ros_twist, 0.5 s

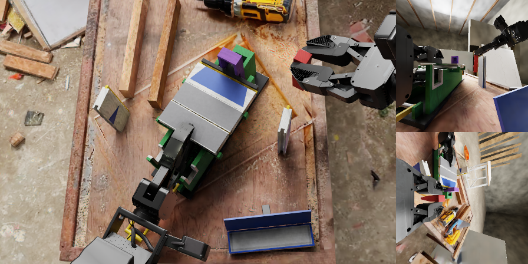R 469 -218 164, 70 57 -42, 63 -77 0, 22. L 440 8 89, 73 -69 0, 0 0 -100, 15. Camera 141 -52 849, 36 5 -93, -29 -94 -17

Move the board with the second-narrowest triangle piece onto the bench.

right_twist: {linear: {x: 0.000, y: 0.000, z: 0.000}, angular: {x: 0.00, y: 0.00, z: 0.00}}
right_gripper: {position: 0.006}
left_twist: {linear: {x: -0.005, y: 0.046, z: 0.129}, angular: {x: -0.19, y: 0.23, z: 0.01}}
left_gripper: {position: 0.000}
